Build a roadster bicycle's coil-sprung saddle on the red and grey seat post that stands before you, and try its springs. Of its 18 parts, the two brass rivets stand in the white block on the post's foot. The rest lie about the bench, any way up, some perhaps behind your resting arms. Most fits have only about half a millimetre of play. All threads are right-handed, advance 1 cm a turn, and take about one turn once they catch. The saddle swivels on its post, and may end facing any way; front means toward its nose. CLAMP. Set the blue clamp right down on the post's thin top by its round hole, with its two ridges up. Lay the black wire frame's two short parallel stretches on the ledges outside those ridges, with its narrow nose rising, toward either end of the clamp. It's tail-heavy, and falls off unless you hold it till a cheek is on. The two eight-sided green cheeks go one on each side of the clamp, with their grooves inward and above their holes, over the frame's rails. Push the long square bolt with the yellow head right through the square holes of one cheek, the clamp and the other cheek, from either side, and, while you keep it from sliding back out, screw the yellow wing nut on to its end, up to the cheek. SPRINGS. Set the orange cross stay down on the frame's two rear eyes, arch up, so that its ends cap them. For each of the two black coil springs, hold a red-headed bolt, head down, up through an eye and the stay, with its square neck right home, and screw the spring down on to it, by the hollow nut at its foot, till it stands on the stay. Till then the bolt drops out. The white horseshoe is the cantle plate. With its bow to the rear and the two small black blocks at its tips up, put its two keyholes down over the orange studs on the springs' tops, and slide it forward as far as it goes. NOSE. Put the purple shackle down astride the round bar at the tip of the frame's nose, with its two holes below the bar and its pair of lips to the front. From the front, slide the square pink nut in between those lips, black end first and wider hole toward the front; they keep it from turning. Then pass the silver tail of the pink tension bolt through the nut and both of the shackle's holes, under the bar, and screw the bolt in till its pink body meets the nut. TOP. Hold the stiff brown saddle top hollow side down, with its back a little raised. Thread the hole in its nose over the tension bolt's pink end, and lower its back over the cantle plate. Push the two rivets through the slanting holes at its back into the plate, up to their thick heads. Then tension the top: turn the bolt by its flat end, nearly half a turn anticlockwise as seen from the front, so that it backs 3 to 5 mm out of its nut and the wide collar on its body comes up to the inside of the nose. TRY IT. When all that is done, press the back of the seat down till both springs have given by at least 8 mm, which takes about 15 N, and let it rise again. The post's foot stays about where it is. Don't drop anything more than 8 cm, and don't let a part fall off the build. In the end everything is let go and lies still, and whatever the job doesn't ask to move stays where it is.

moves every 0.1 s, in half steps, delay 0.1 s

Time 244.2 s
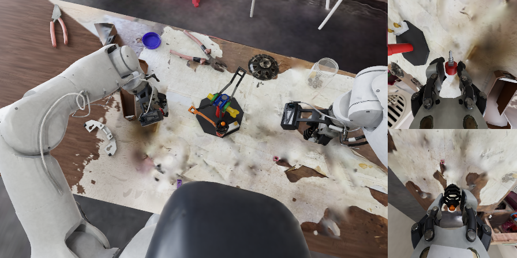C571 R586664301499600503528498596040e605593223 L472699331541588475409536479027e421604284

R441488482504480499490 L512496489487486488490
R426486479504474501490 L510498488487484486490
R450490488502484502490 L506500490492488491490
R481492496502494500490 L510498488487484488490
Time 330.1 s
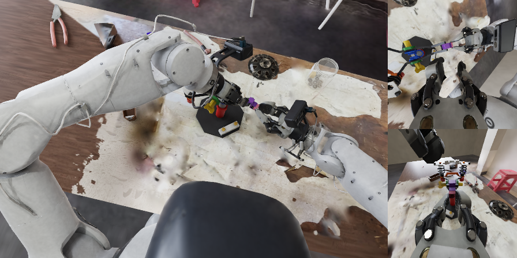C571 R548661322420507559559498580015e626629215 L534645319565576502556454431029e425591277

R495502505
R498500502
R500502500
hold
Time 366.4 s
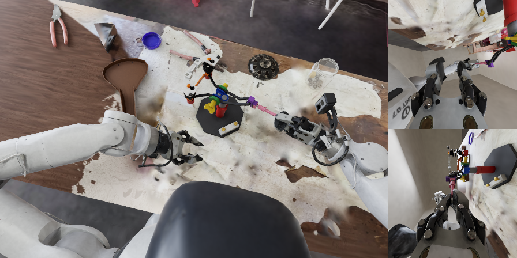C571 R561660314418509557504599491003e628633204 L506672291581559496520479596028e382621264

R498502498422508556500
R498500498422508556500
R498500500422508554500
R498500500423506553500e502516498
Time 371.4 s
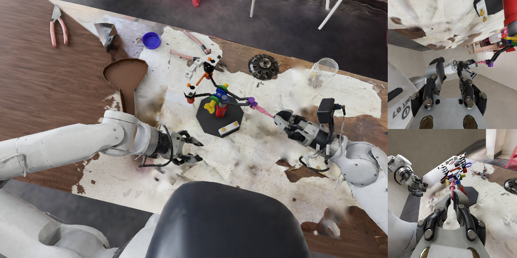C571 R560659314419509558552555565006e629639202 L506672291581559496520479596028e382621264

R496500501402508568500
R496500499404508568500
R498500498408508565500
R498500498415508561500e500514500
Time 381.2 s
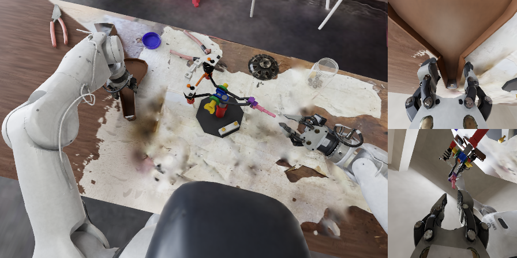C571 R565660311418508557461564434024e629641199 L436708359500600499598500519061e423612288

L502500500500500500460
hold
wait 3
R500492500515498493537 L500472500
R500486500527496484537 L500442500
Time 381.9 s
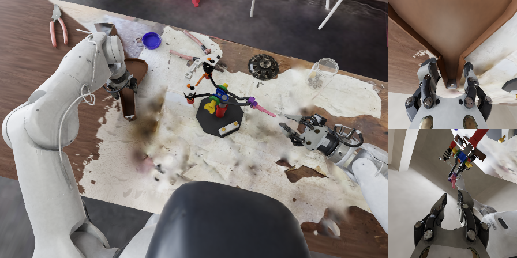C571 R565660311418508557462566436031e629641199 L436707358500600498598500519061e423611288

R502482502531496481524 L506424499505500495490
R502480502531496483506 L514426489506502490490
R500488502520498490500 L510450490505502493490
R500490502518498490500 L521460481505504487490
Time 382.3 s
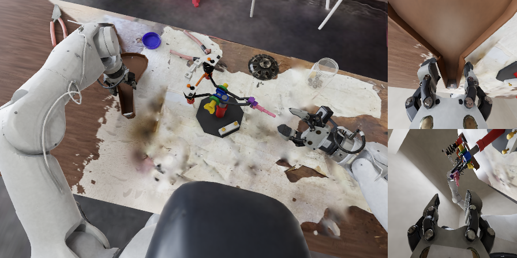C571 R565657311417506556472582450061e629641199 L438695357504600500598496518061e420604284

R500488502522496487500 L534462466508506478490
R500486502522496487500 L537458463507506476490
R502488502522498487500 L539456463509506476490
R502486502524496487500 L543456460511506473490
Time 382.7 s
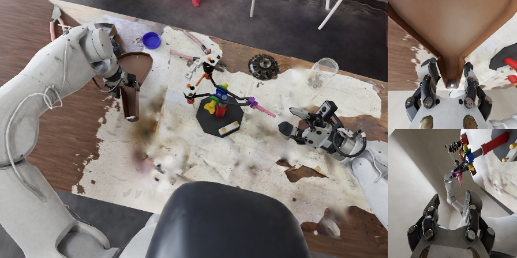C571 R565655311416505554481591463061e629641199 L444688350518598504597482514061e411598277

R502486502522496489500 L539458463507506476490
R501486504522498487500 L540458465507508476490
R500488502524498487500 L541456463511508473490
R500486502522496489500 L537460463509506476490e444510459
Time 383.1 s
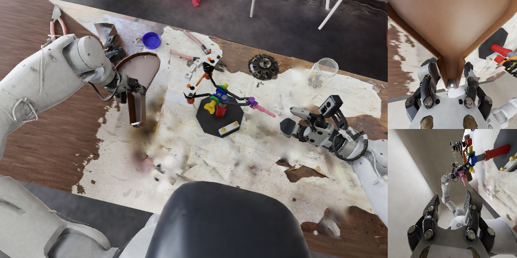C571 R565652311415504553491597478061e629640200 L453681342535593508593465507061e401595269

R500490502520496488500 L539458463509506476490
R500488502524498487500 L543456462509506474490
R498488500522498487500 L540458465508506478490
R498490498522496487500 L538458465509508478490
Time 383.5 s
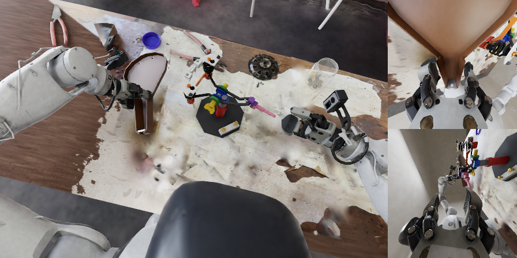C571 R565650311414504551502600496061e629640201 L461672333552585511585448501061e390599260

R495488497524496487500 L543454460511508473490
R498492498522498489500 L537460463509506476490
R495492497522496489500 L537460463507506476490
R493494497524496487500 L541458461509508474490
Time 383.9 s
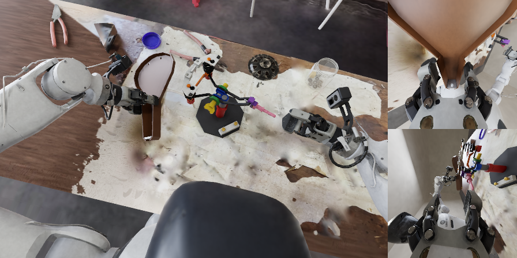C571 R564648310413503550510599511061e629640201 L468666326564575513576436494061e383603254

R493494497520498488500 L537460463509506476490
R493494497522498487500 L537460463509506476490
R490494494526496486500 L540456459509508474490
R491496496520496490500 L537462461507506476490
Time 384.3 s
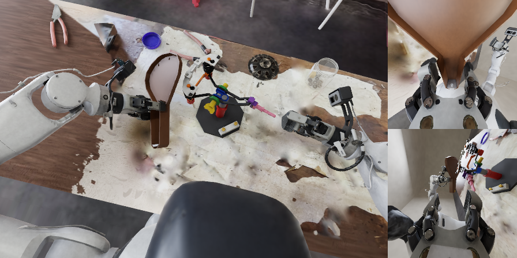C571 R562648309412504548519594527061e629640201 L476658318577562514564424486061e377610249

R491496496520498490500 L537460463507506476490
R489496494526498486500 L543456460509508474490
R490494494522496489500 L537460463509506478490
R490494494522496489500 L537460461509506478490
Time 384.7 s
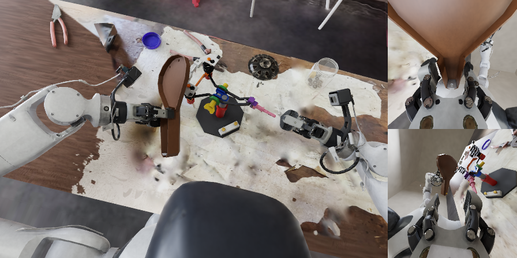C571 R560647308412504547526586543061e629640201 L484650310587548513549415479061e373618246

R491496496524498489500 L540454459509508474490
R490496494523498491500 L537460461507508476490
R490496494525498491500 L542466466509506476490
R489496494526498488500 L550466467508508472490
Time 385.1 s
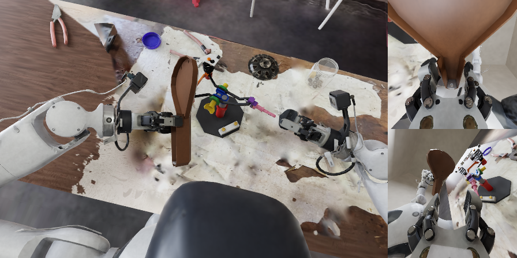C571 R558646307411503545532575558061e629640201 L492642303594531511533410472061e372622245

R490498494521498491500 L541476471506508478490
R490496494521498491500e500512498 L545488482506506480490
R490498494526498488500e500514498 L561486489507506476490
R490496494523496493500 L553496489504508483490
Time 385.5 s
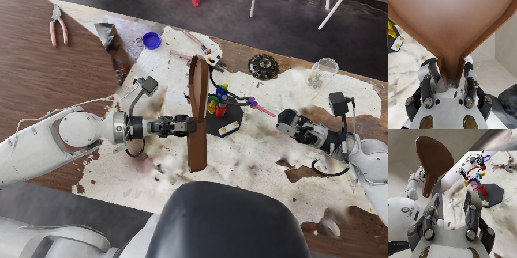C571 R556646306411503545537561570061e629641200 L502636298599512508514408465061e375617249

R492500493517498494500 L546502494503506485490
R493500497515498495500 L544500505505504485490
R493498495513498495500 L539504502503504487490
R495498497511500496500 L531502503504504489490
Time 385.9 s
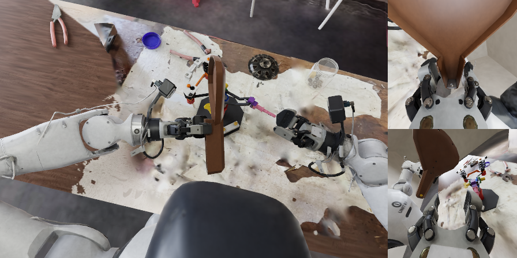C571 R555645305410502543538549578061e629642200 L512635296600500504501408461061e383608259

R495498497509498496500 L523502503502502491490
R498498498508498498500 L519500504503502493490
R495498497517498494500 L511500504
R491498496525498491500 L503500503
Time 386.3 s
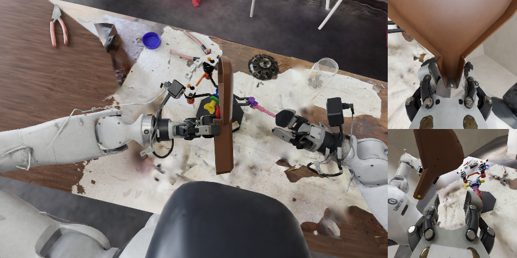C571 R554645304409501542539541582061e629642200 L517635296600494501495409459061e389606265

R489496494521498491500 L499498504
R490498492521498491500 L499496504
R490496492525496491500 L499498504
R490498492523496493500 L499498504
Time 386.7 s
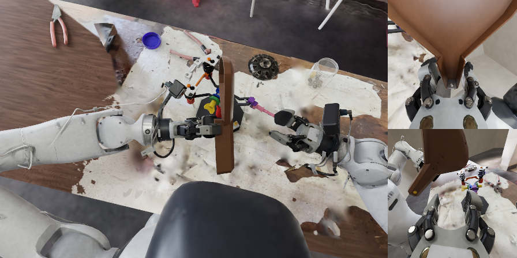C571 R552645302409501541540520589061e629642200 L517635297600494501495409459061e389606265

R493498497512498497500 Le494510499
Le494510499
hold
hold
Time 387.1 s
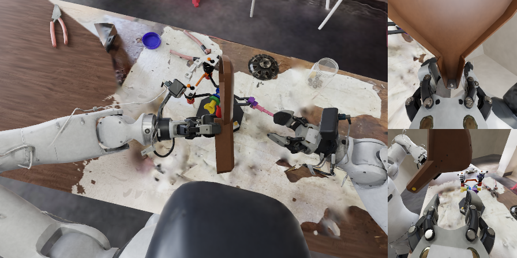C571 R551644302409500540540515590061e629642200 L517635297600494501495409459060e389607266

hold
R495498495515500495500
R488496492530498487500
R485496489536496486500
R485496489536496486500
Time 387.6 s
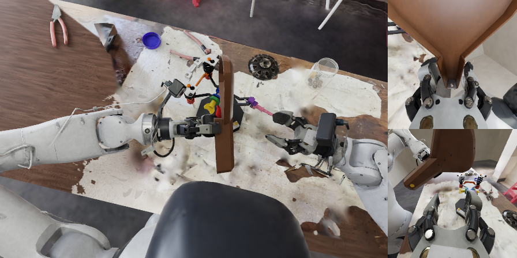C571 R550644301408500540540499592061e629643200 L517635297600494501495409459060e389607266

R485498487534496487500
R485496489534496489500
R485496489536498488500
R485498489536498488500
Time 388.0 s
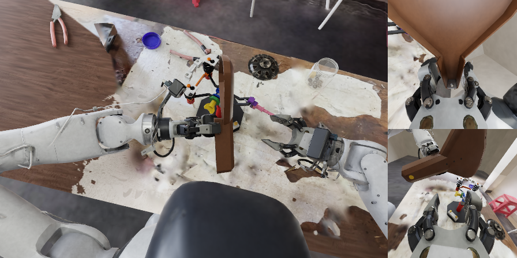C571 R547643299407499537536471589061e629644200 L517635297600494501495409459060e389607266

R485498489534496489500
R486496491534496489500
R483496489536498488500
R483496489536498488500
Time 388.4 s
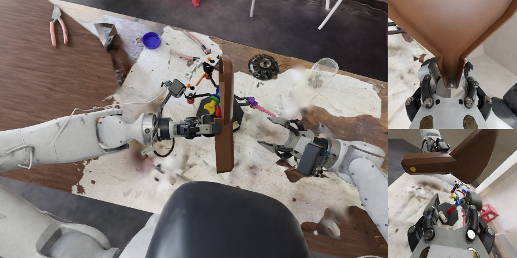C571 R544643297406498535531445578061e629644200 L517635297600494501495409459060e389607266

R485498487536496488500
R485496489536496488500
R485496489534498489500
R485496489537498490500
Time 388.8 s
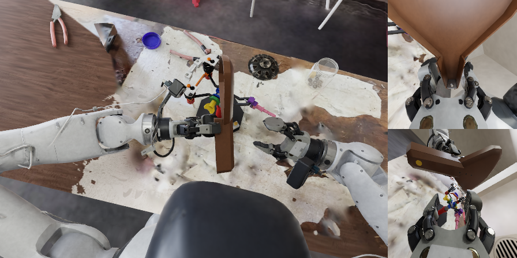C571 R541642295406497533523424560061e629645200 L517635297600494501495409459060e389607266

R485498487537498490500
R485498487534496489500
R485496487537496490500
R485496489537498490500
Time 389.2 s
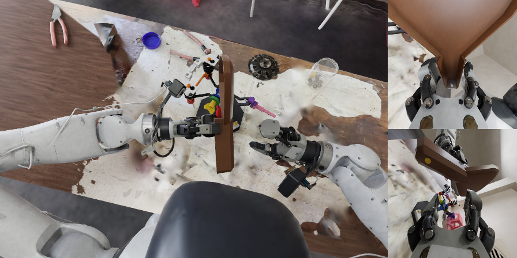C571 R538641292405496531516409537061e629645200 L517635297600494501495409459060e389607266

R483498489535498490500
R483496489537496490500
R483498487537496490500
R485496487537498490500
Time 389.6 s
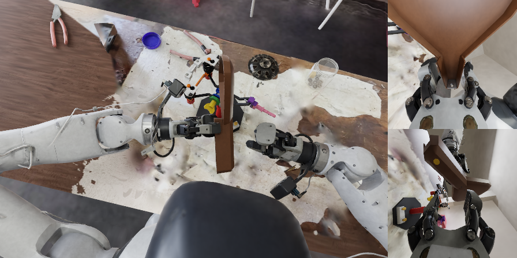C571 R535641290404495528508401507061e629645201 L517635297600494501495409459060e389607266

R485498487537498490500
R485498489537496490500
R486498491533498491500
R488496492529498492500
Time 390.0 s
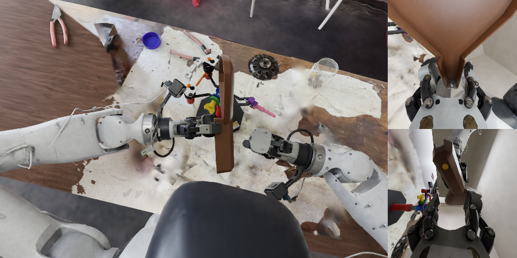C571 R532641288403495525500402481061e629645202 L517635297600494501495409459060e389607266

R490496494523498493500
R490496494523498495500e499510504
R490496492525498495500e498510502
R490500494523498495500
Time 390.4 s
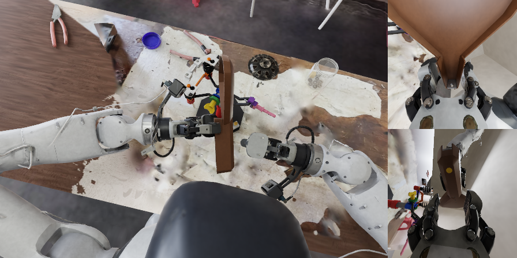C571 R530640287403495522496407463061e628646203 L517635297600494501495409459060e389607266

R493500497512500497500
hold
hold
hold
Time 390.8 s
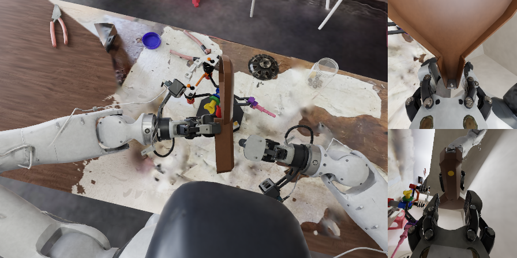C571 R529640286403495522495409458061e628647204 L517635297600494501495409459060e389607266

hold
R486496511502500500500
R474492522
R472490522
R477492517
R480494512
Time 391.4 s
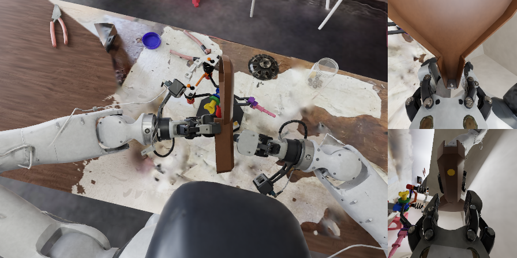C571 R525639290403495522495409458061e627647208 L517635297600494501495409459060e389607266

R484496510502500500500
R488496509
R487498507
R487498505
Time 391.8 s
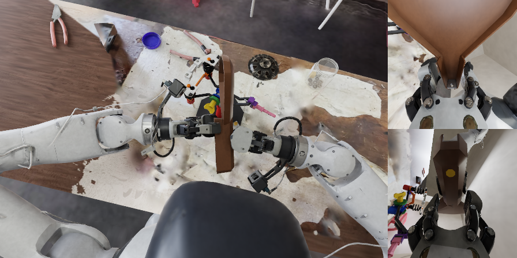C571 R521638291403495522495410457061e627648212 L517635297600494501495409459060e389607266

R485498505
R486500503
R492500502502500500460
R498500500502500500460
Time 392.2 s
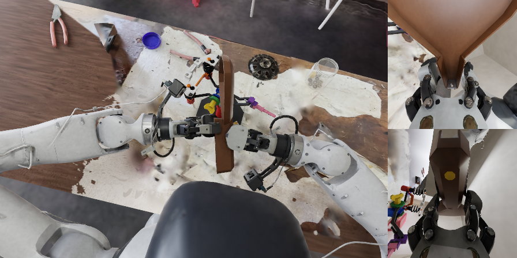C571 R519638292403495522495410457055e626648214 L517635297600494501495409459060e389607266

R500500498500500500460
R500500498500500500460
R498500498500500500460
hold
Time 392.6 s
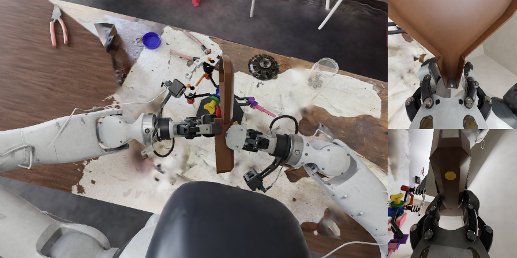C571 R519638292403495522495410457050e626648214 L517635297600494501495409459060e389607266

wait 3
L500500498500500500514
L500500498500500500514
L500500500498500500512
hold
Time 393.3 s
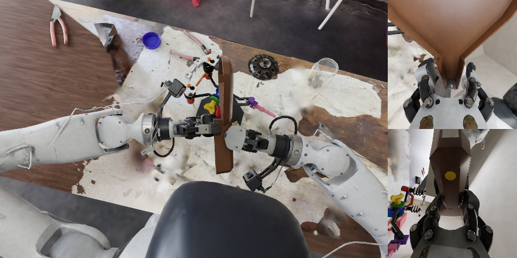C571 R519638292403495522495410457050e626648214 L517635297600493502495409459072e388607265

hold
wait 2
L479502498
L463502498
L462502502
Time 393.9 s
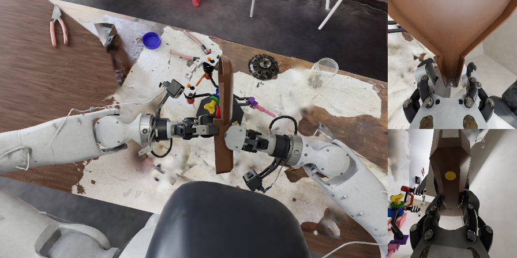C571 R519638292403495522495410457050e626648214 L514635297600494501495409459073e387608264

L480500500
L484500501
L481502498
L480502500
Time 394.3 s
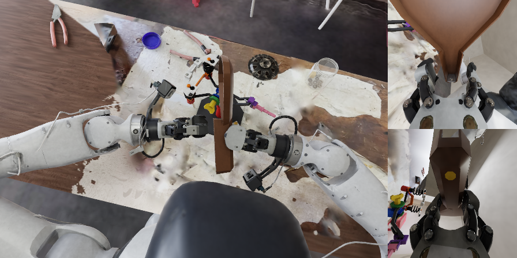C571 R519638292403495522495410457050e626648214 L509636297600494501495409459073e382611260

L484500501
L488500501
L488500501
L488502501
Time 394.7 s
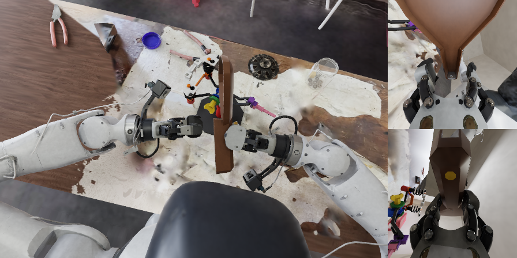C571 R519638292403495522495410457050e626648214 L506636297600494501495409460073e380614257

L488502501
L492502500
L496500501
hold
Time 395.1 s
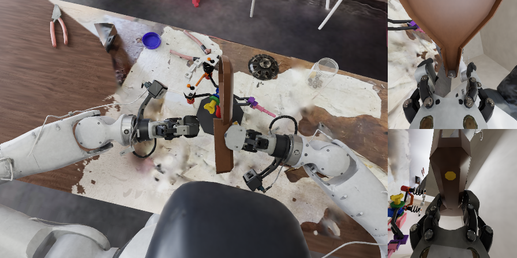C571 R519638292403495522495410457050e626648214 L504636297600494502495409459073e378615256

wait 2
R511496512505494485490 L502508500515502505500
R519492522510490469490 L506514501531504510500
R526482533515492464490 L509514502534504513500
R523482530513492465490 L509514502534504513500
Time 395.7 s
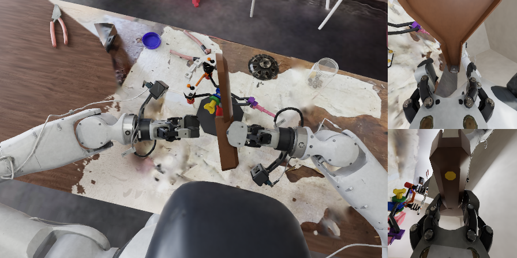C571 R521638295402508517484413453050e625645218 L505638296600499499499415447073e379614256

R523482530513492465490 L509512502535504513500
R523482530513492465490 L509512502535506511500
R523482532513492465490 L509512502535506511500
R523482532513492465490 L509514502534504513500
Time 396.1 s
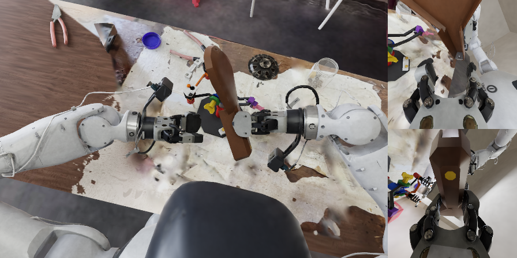C571 R526636300406533512466424444050e622638226 L507642296600509496503432427073e381611258

R523484532513492465490 L509516502534504513500
R523486530513490465490 L510512500535506513500
R523490530513490465490 L511514502534506513460
R523492532511492465490 L509512502533504511460
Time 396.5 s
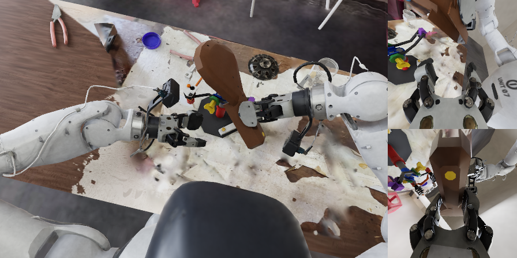C571 R532633307419558510452443434050e615627235 L509646296598521496506456411061e383608259

R523496532511492465490 L509512502535504513469
R523498530512492463490e461434519 L510512498535506513488
R523502530512492463490e462432512 L511512496534506513500
R527504529510492463490 L510514498534506513500
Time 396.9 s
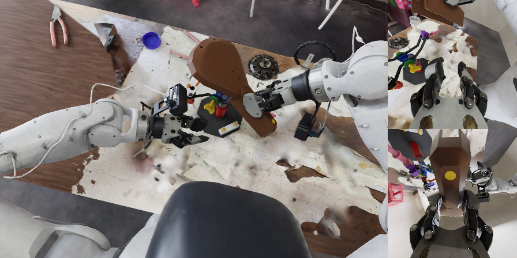C571 R536633312436576510444463426050e607616241 L510649297595531501507481402031e385606259

R527510531510492463490 L510514498535508513500
R525512531512492463490 L510514498533506511500
R527514531512494463490 L511514496533506511500
R529516531510494463490 L511514496534506513500
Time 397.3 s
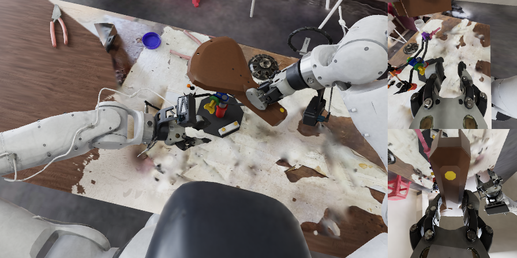C571 R541635318454588513443482420050e600606242 L511653297592538505504504400031e386603260

R528532527509494465490 L509514496534506513500
R526544525509494467490 L509514496534506513500
R513534514506496480490e478474494 L507508496520504508500
R503532503501498494490e487472486 L505506495515504505500
